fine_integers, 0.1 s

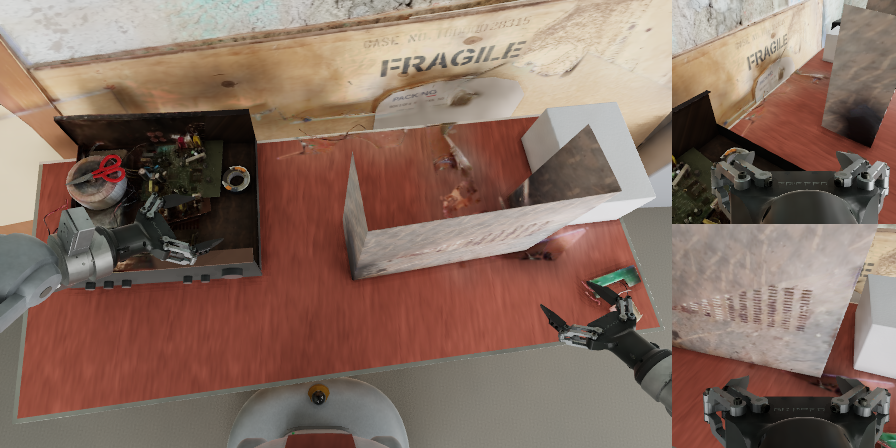R 306 -453 152, 75 33 -58, 41 -91 1, 102. L 435 197 196, 48 -69 -54, -81 -59 3, 98. Camera 153 3 936, 34 -4 -94, -1 -100 4
30557,-45308,15157,-25805,-5580,-13383,10180,43528,19712,19556,21581,-10789,11559,9773

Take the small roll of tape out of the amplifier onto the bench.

30557,-45308,15157,-25805,-5580,-13383,10180,46080,19707,18086,21818,-11913,10165,9270
